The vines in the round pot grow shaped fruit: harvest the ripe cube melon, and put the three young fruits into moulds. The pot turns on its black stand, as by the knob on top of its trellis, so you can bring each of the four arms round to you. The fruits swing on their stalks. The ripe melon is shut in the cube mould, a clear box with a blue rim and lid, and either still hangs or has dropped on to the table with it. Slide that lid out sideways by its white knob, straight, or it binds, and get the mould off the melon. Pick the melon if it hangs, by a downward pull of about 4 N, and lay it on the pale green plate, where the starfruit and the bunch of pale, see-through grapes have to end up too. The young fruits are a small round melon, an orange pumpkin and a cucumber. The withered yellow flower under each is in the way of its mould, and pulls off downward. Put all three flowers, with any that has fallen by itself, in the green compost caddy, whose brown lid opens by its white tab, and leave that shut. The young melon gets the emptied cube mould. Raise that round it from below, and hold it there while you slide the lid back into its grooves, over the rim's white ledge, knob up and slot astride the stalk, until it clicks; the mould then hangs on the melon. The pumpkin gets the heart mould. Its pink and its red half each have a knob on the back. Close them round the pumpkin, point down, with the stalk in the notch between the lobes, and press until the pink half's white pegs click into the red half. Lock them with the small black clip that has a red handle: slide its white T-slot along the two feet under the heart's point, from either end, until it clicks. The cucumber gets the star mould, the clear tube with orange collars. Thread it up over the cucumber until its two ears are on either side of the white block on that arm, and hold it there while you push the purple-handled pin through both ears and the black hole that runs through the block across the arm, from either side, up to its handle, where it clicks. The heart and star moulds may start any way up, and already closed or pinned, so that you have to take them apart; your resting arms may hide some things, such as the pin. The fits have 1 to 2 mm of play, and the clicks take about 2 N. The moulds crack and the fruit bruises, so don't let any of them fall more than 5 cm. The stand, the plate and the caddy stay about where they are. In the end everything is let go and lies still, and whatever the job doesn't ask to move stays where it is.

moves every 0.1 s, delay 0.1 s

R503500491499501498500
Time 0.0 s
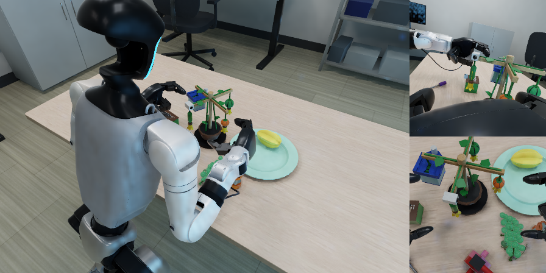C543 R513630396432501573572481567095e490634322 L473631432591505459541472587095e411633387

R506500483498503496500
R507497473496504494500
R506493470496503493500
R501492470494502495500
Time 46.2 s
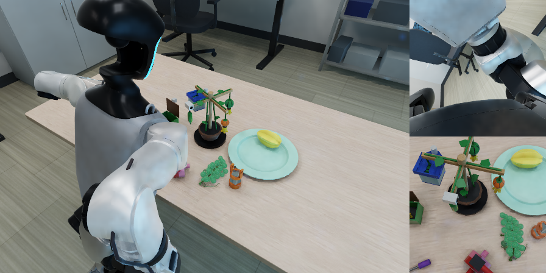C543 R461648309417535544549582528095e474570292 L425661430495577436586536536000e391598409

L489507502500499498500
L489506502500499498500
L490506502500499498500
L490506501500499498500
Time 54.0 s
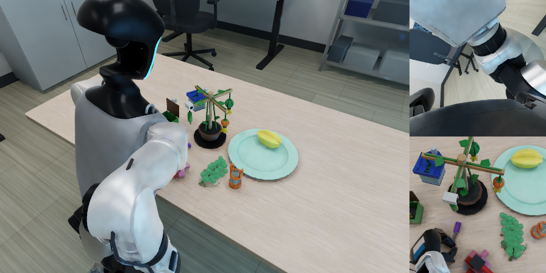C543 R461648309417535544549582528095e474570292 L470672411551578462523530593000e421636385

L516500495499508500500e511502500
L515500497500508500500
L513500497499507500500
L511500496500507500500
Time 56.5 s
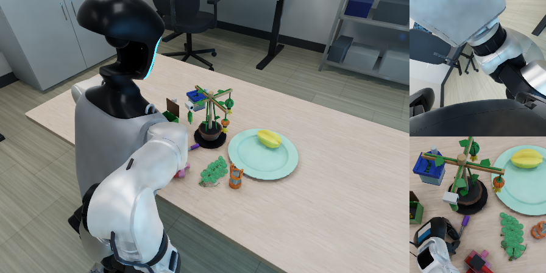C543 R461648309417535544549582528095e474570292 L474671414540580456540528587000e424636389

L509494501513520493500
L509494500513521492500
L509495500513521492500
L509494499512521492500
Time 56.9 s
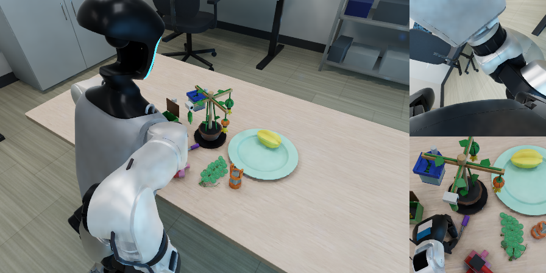C543 R461648309417535544549582528095e474570292 L474671416535585460559513580000e418635390

L509495500512520492500
L507496499512520493500
L507497499512520493500
L506496499512520493500
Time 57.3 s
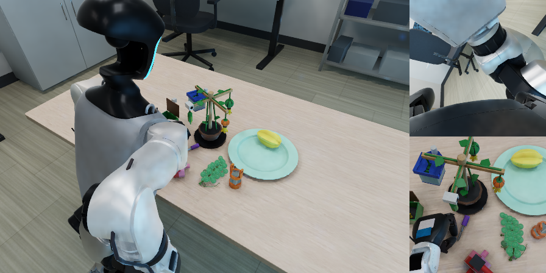C543 R461648309417535544549582528095e474570292 L475671418532588465576498565000e413633393

L506497498511521493500
L506497498511521493500
L506498498511521494500
L507498499512520493500
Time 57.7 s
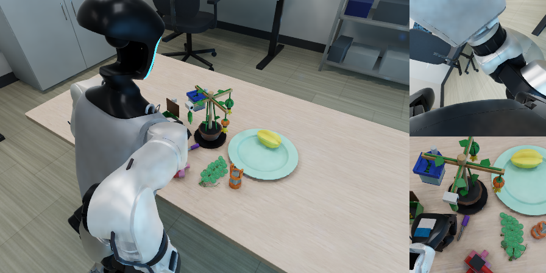C543 R461648309417535544549582528095e474570292 L475671419530591471588486546000e410630398

L506498498512520493500
L505498498512520494500
L505498499512521494500
L505499499512521494500
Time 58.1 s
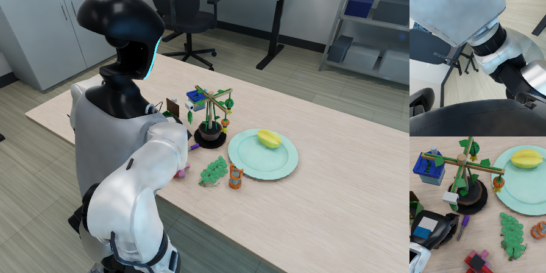C543 R461648309417535544549582528095e474570292 L475671421530593477594475523000e409627402

L504499498509517495500
L504499497507513496500
L504498497504508497500
L504498497502505498500
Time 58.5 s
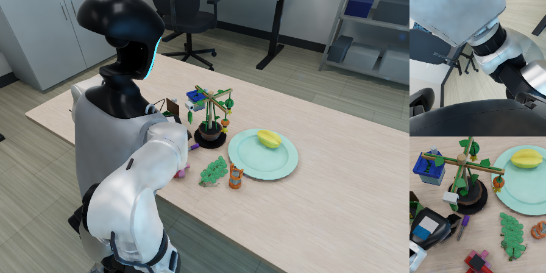C543 R461648309417535544549582528095e474570292 L475671421531593482595470504000e409625406

L503498497
L504498497
L504498498
L504497498
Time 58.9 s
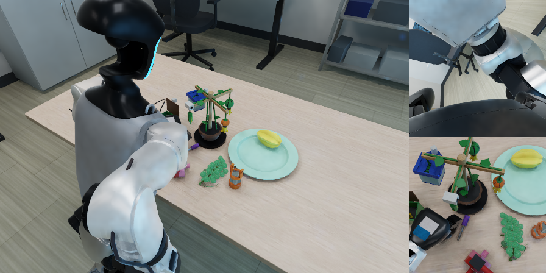C543 R461648309417535544549582528095e474570292 L475671421531593482595469502000e409625407

L504497497
L504497497
L504497497
L504497497
L504497497
L504497498
L503498499
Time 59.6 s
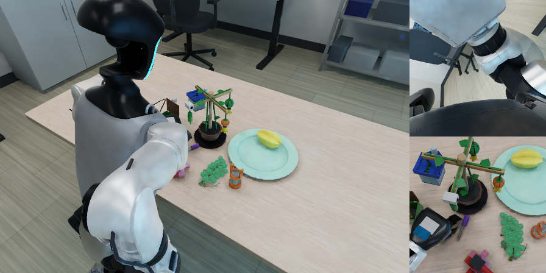C543 R461648309417535544549582528095e474570292 L475671421531593482595469501000e409625407

L502499499
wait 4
L501502499
L501505500
L500507500
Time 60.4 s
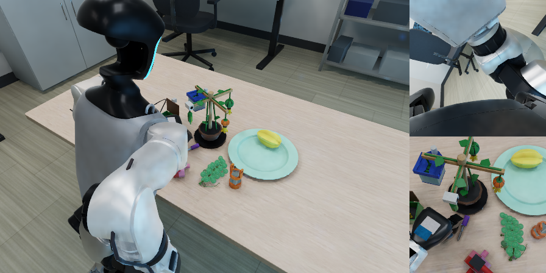C543 R461648309417535544549582528095e474570292 L476671421532593482595468500000e410625407

L499507500
L499506500
L499505500
L499505500
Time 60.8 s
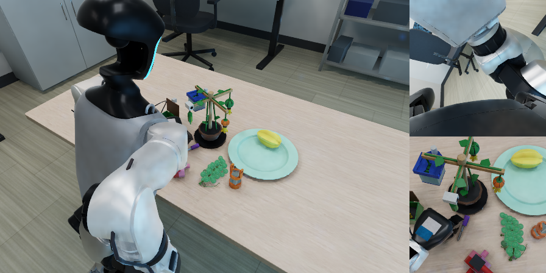C543 R461648309417535544549582528095e474570292 L476673421532593482595468500000e411626407

L499505500
L499505500
L500500500500500500500
hold
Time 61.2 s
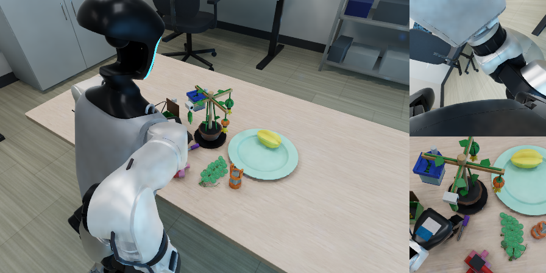C543 R461648309417535544549582528095e474570292 L477673421533593482594466500000e411626407

L499499500
hold
hold
L499501498
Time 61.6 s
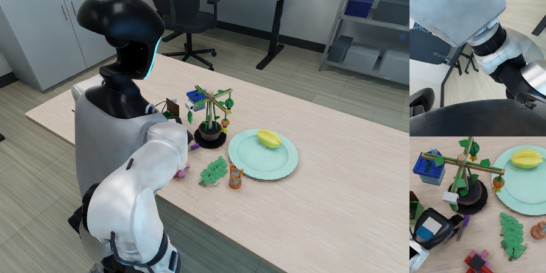C543 R461648309417535544549582528095e474570292 L477672421533593482594466499000e411626407

L500501496
L502501495
L503501493500499501500
L503501491500498502500
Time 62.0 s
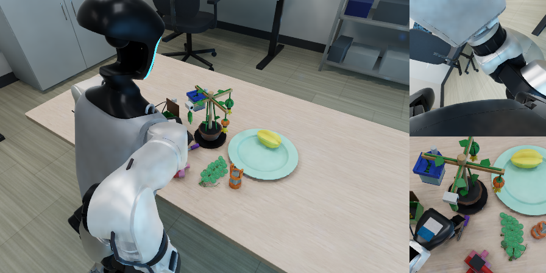C543 R461648309417535544549582528095e474570292 L477672420533593482594467500000e411627406

L503501492499497502500
L503501493499496501500
L504501493500495500500
L503501493500496500500
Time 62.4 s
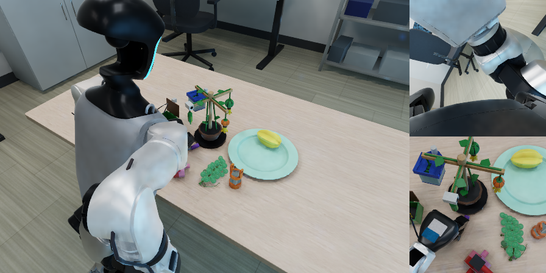C543 R461648309417535544549582528095e474570292 L479673417532593483595468504000e411628404

L504501493500496500500
L504501493500495501500
L505501493500496501500
L505501494500496501500
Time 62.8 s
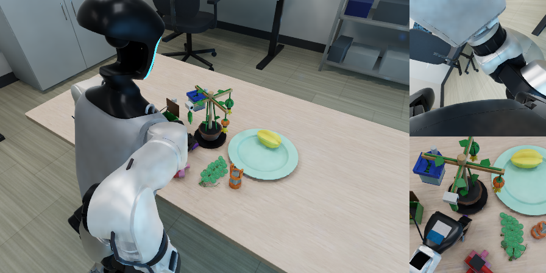C543 R461648309417535544549582528095e474570292 L480672416533593485594468509000e412630401

L506501494500495501500
L505501494500496500500
L505501495500496500500
L506501496500495501500
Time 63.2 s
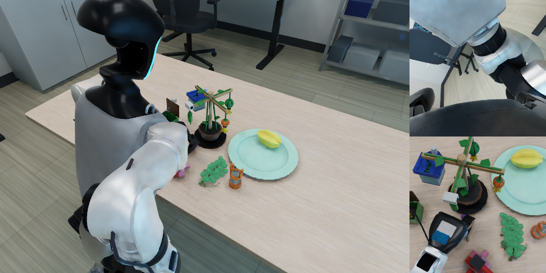C543 R461648309417535544549582528095e474570292 L482672414534593487593468514000e413631399

L506501496500495501500
L506501496500496501500
L507501496500497501500
L507501495500497500500
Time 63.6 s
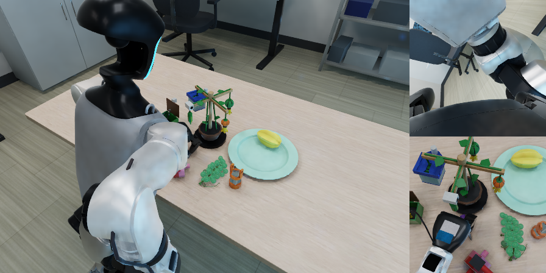C543 R461648309417535544549582528095e474570292 L485672414535593489593468520000e415633397

L507502495500497500500
L507502495500497500500
L507501495500497501500
L507501497500497501500
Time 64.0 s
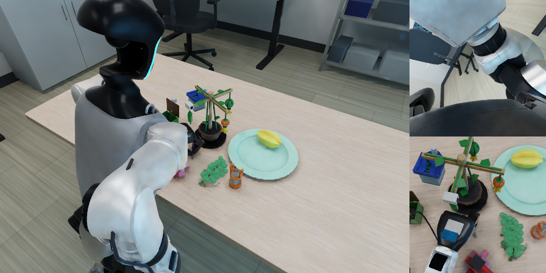C543 R461648309417535544549582528095e474570292 L487672413536593491591467525000e418634395

L508501498500496501500
L507501498
L506501500500497501500
L506500501500496500500
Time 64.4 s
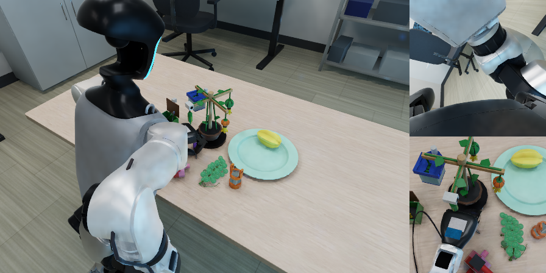C543 R461648309417535544549582528095e474570292 L489672414536593492590468529000e420635394

L502499499500497501500
L499496497
L498496496
L500497495
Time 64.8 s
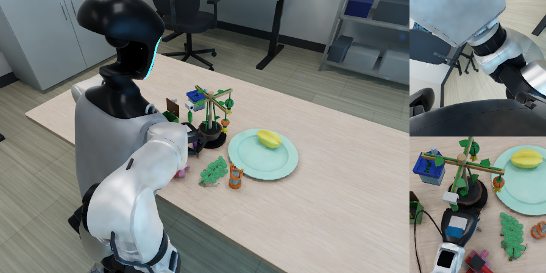C543 R461648309417535544549582528095e474570292 L490672414535593493589469533000e421635393

L502498496
L502498496
L502498496
L502498496
L503498496
L503498496
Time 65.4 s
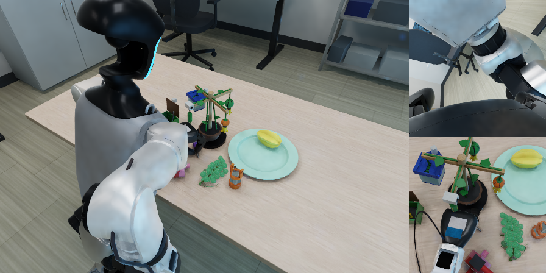C543 R461648309417535544549582528095e474570292 L489672414535594493589470533000e421635393

L502498497
L502498498
L502498498
L502498498
L502498498
L502498498
L502498498
L502498498
L502499498
L502499499
hold
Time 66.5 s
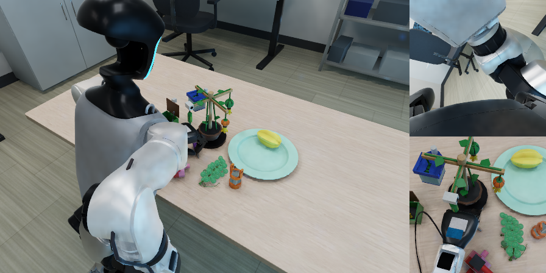C543 R461648309417535544549582528095e474570292 L489672413534594493589470533000e421635393

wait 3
L501497501497501498514
L502495501493503497508
L502494502488506496514
L503493504485507496512
L503496502488505497510
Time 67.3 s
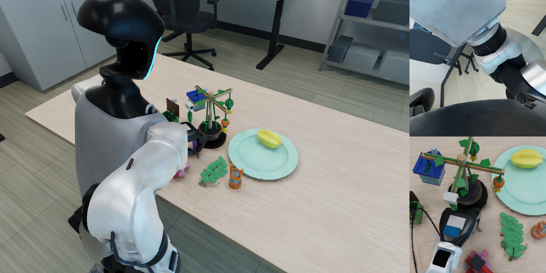C543 R461648309417535544549582528095e474570292 L489671414536592484590470531005e420634395

L502501500491502498508
L499506500495500500506
L498509501497499501505
L498506501498499501505
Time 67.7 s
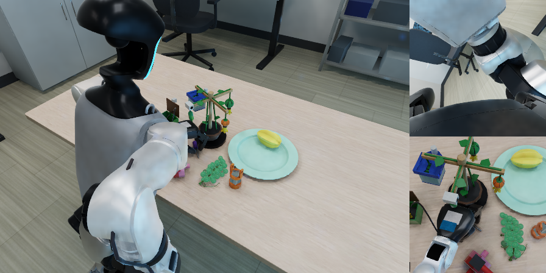C543 R461648309417535544549582528095e474570292 L490670414539589476590469530010e420634397

L499504501498499501505
L498503500
L498503501
L498503501
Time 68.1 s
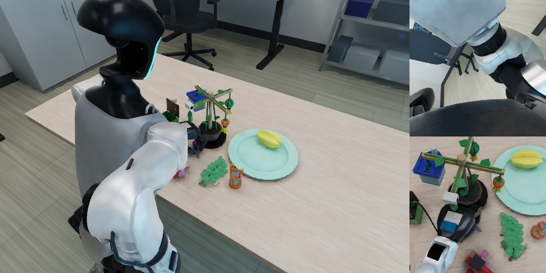C543 R461648309417535544549582528095e474570292 L491671414539589476590469530011e420634397

L498503501
L498502501
L498502501
L498502501
L498502501
L498502501
L498502501
L499502500
hold
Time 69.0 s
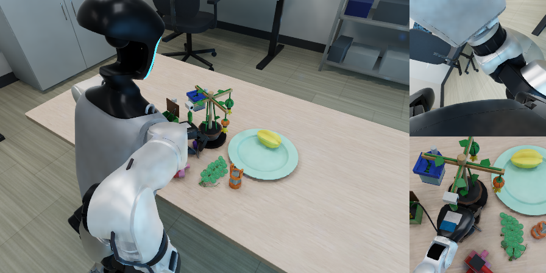C543 R461648309417535544549582528095e474570292 L490671414539589475590469530011e420634397

hold
hold
L499503500
L499504500
L500504500
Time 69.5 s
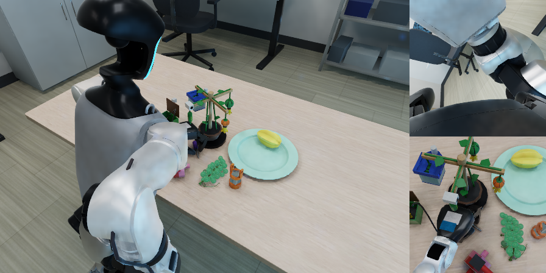C543 R461648309417535544549582528095e474570292 L490672414538589475590470531011e420634397

L501503500
L501504500
L500505499
L500500500500500500500
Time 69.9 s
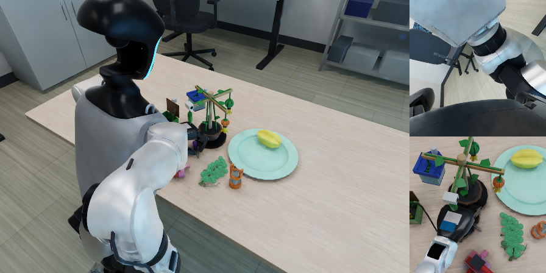C543 R461648309417535544549582528095e474570292 L490672414539589476590468530011e420634397

L500500500
L500499500
hold
L500500499500500499487
